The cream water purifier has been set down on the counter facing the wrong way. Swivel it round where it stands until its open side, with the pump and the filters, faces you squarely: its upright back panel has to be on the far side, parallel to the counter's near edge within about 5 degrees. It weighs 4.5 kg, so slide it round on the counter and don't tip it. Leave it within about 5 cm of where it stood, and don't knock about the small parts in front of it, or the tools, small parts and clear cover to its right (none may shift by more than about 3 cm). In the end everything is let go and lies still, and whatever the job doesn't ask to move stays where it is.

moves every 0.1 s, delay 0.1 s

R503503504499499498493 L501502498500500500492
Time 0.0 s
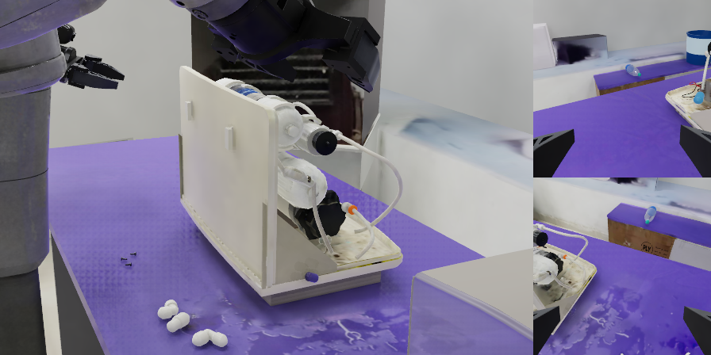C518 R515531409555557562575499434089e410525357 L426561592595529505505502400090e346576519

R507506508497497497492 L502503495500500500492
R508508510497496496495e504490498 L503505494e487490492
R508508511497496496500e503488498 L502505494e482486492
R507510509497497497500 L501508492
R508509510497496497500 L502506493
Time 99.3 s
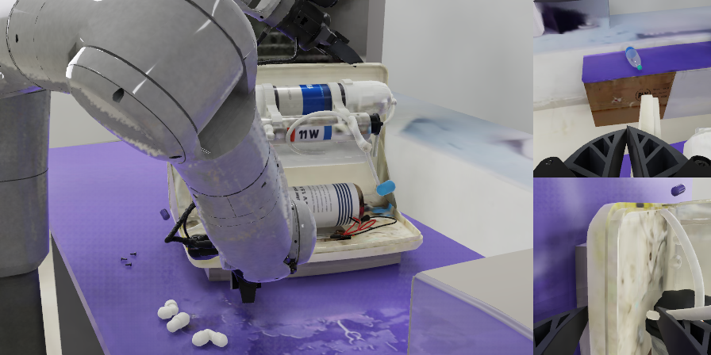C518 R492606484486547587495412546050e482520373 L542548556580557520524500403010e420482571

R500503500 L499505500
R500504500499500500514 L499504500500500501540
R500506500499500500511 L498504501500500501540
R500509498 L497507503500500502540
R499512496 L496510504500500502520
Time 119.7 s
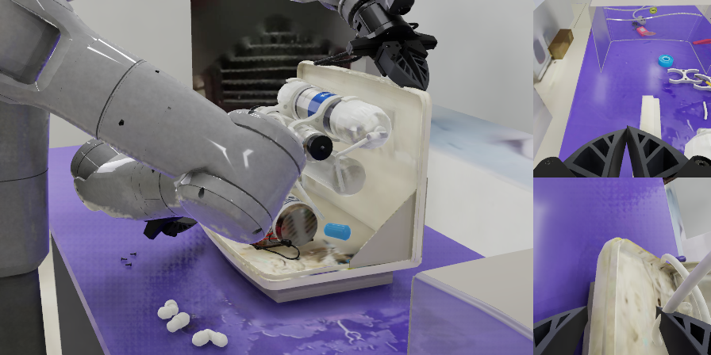C518 R475606526540547579557420518050e495555416 L556547488536557426410502457010e454499541

R498506499 L498509503
R498506499 L498509503
R498506499 L498508503
R498506499 L498508503
R498505499 L498508503
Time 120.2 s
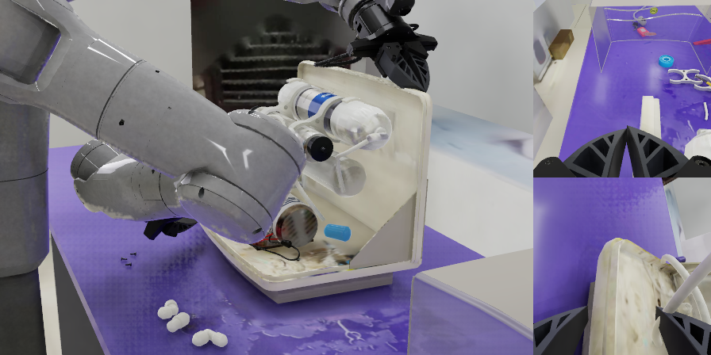C518 R475606526540546579557420518049e495555416 L556547488536557426410501457010e454499541

R498505499 L498508503
R498505499 L498508503
R499505499 L498508503
R499505498 L498507504
R499505498 L498507504
R499505498 L498507504
R499505499 L498507504
R499504499 L498507503
R499504498 L498507503
R499504498 L498507503
R499504498 L498507503
R499507498499500501514 L498507502
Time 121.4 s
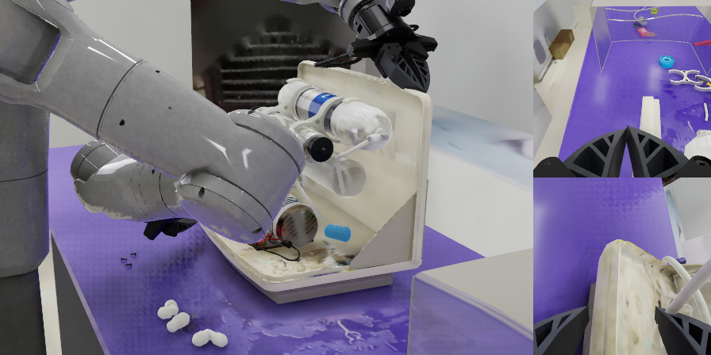C518 R475606527540546579557420518048e495555416 L556547488536557426410501457010e454499541

R499510498499500501512 L499507501
R497512496498499501506 L498507501500501502531
R494512493497499502500 L498506501500501501531
R493511488497496502500 L497508500502500502523
R491510484497493502500e511478494 L495508501502500503505
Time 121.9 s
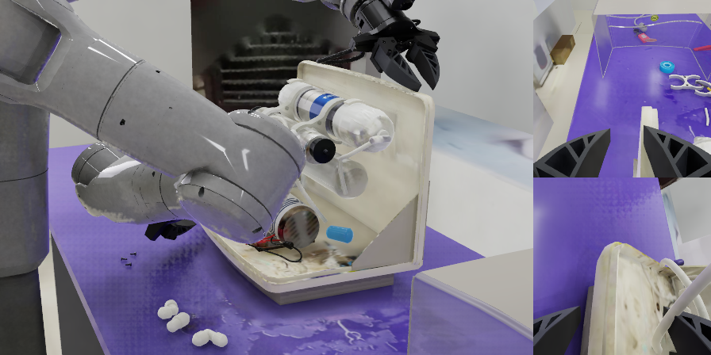C518 R474606527537544582556419518060e496553415 L556545488536555425410501457039e454499541

R494510481496491501500e513471492 L496498503
R495508480497490500500 L496495505
R496509479497491501500 L496494505
R496510481496493501500 L497496505
R498507481496493501500 L494498507
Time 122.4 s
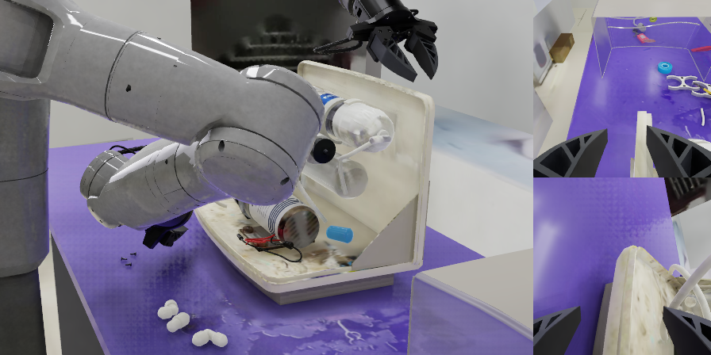C518 R472606521524544587551419527060e500541410 L555540489536556425410501457039e452496542

R497506480496492501500 L491500509
R499505479497492501500 L490500511
R499505479497492501500 L490500510
R501507484496496501500 L493503507
R500507485496497501500 L494503506
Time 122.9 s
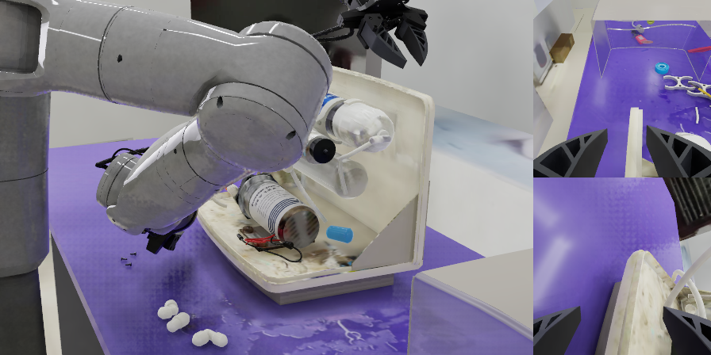C518 R471604514511545589546419535060e500531403 L552536493536556425410501457039e449492545

R497506484497495502500 L493504507e496493502
R499506483497495501500 L492503508
R500506484497496501500 L492505509503500502500
R499506485497496502500 L493504508
R500506486497496501500 L494505507
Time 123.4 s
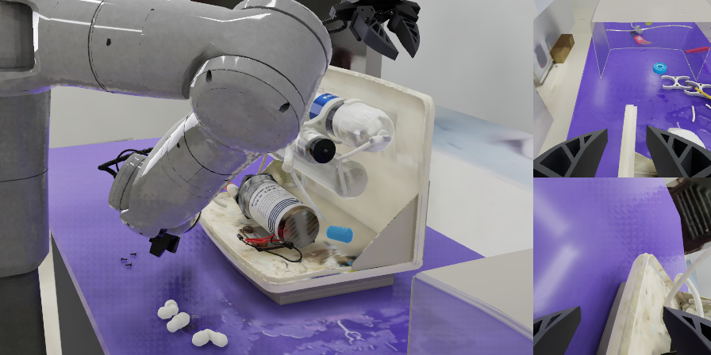C518 R470603510502545589543419540060e499525398 L549533495536556425410501457039e447488547

R500507488497498501500 L495507506
R500507489497498501500 L495507506
R499506489497498502500 L495507506
R501506489497498502500 L495507506
R500507490498498501500 L495507505
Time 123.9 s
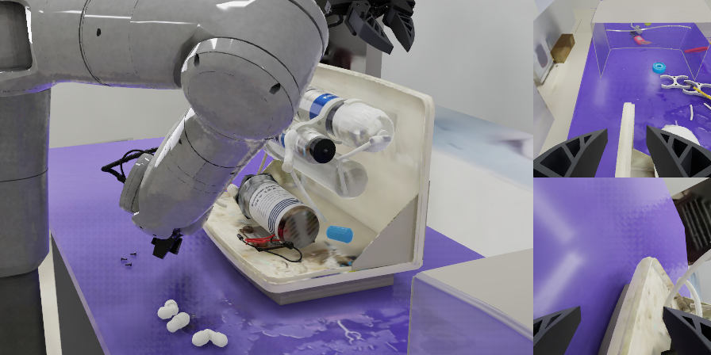C518 R469602507496545589540419543060e498522395 L548532497536556425410501457039e445487548

R501507490 L495507505
R500507490497499501500 L495507505
R499506491497499502500 L496508505
R500506492497499502500 L496508505
R499507491497499501500 L496508505
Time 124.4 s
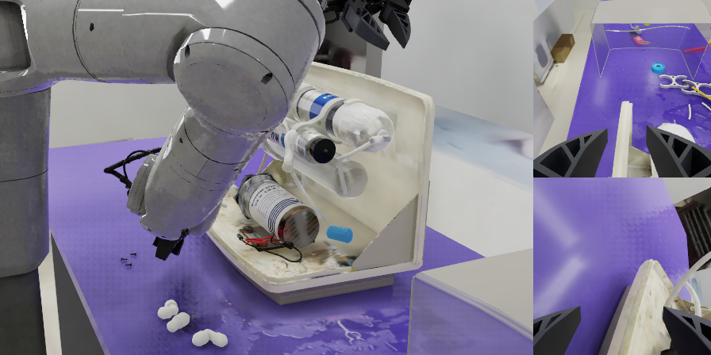C518 R469602505492545589538419545060e497520393 L547531498536556425410501457039e444485549

R500507491 L496508505
R499507491498499502500 L496508505
R499506492498499502500 L496508505
R501507491497500501500 L496508504
R500506491497499501500 L496508504
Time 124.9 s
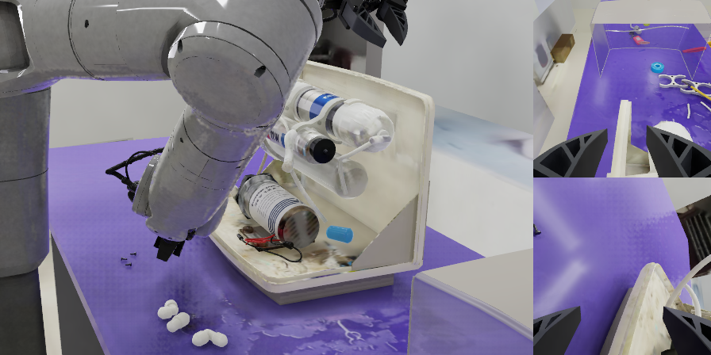C518 R469601503489545589536419546060e496518391 L546530499536556425410501457039e443485550

R499506491498499502500 L496508505
R500506492 L496508505
R501507493497501501500 L497509504
R500507495 L498510503
R499507495 L498510503
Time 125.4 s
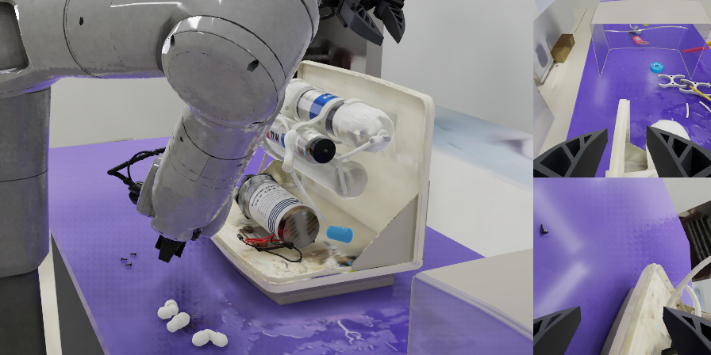C518 R470601502488545588535419547060e495518390 L545530499536556425410501457039e442484551

R499507495 L498510503
R499507495 L498510502
R499505496 L498507501
R500503498 L499505500
L499503500
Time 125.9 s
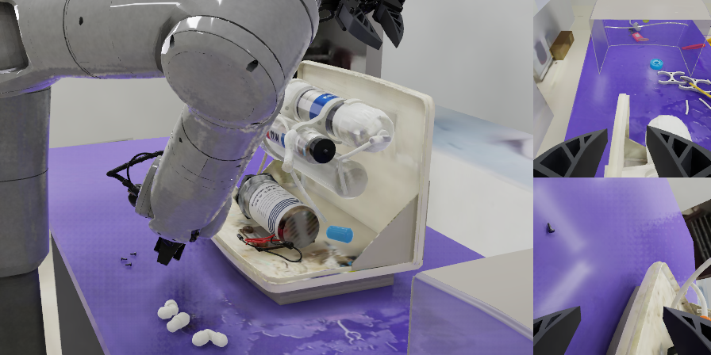C518 R469602501488547588536420548060e495518390 L545531500535557426410501457039e442484551

L500502500
hold
hold
hold
hold
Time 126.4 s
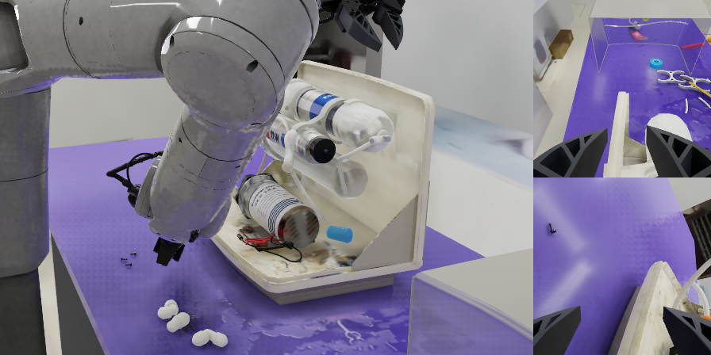C518 R469603501488547587536420548060e495518390 L545532500535557426410500457039e443485551

hold
hold
hold
hold
hold
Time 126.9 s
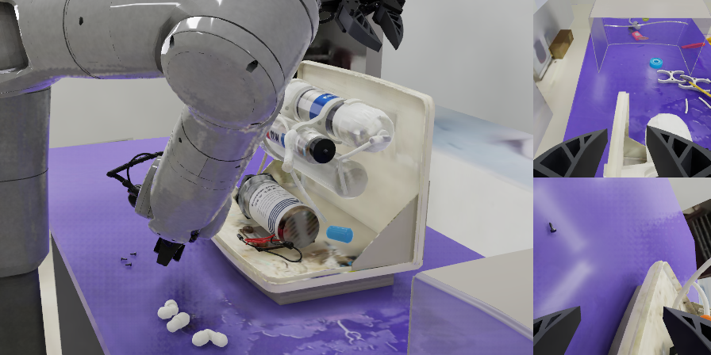C518 R469603501488547587536420548060e495518390 L545532500535557426410500457039e443485551

hold
hold
hold
hold
hold
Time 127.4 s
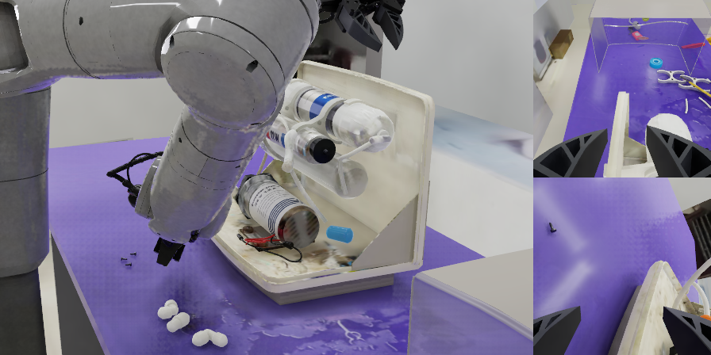C518 R469603501488547587536420548060e495518390 L545532500535557426410500457039e443485551

done
